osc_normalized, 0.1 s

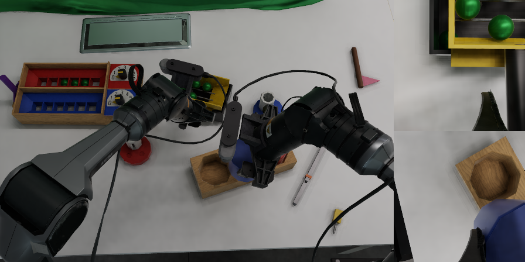R 221 -63 186, 8 32 -94, 97 -23 0, 64. L 362 53 89, 31 -12 -94, -34 -94 0, 43. Camera -13 15 858, 39 2 -92, -4 -100 -4

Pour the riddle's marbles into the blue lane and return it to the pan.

[0.000, 0.000, 0.000, 0.000, 0.000, 0.000, -0.03, 0.005, -0.002, -0.013, 0.000, 0.000, 0.000, 0.15]
